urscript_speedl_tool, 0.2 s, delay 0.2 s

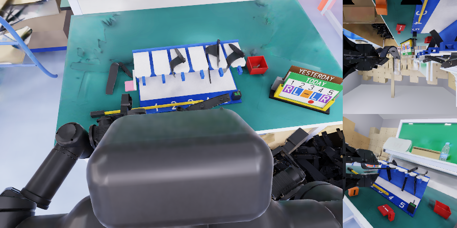R 154 620 354, -52 13 85, 32 95 5, 25. L 47 612 334, 99 0 11, 0 -100 0, 3. Camera 775, 0 87 50, 100 0 0

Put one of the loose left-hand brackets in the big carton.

speedl(in_tool([-0.002, 0.006, 0.055, 0.00, 0.00, 0.02]), a=5) # right
rq_move(193) # right
speedl(in_tool([0.000, 0.000, 0.000, 0.00, 0.00, 0.00]), a=5) # left
rq_move(255) # left
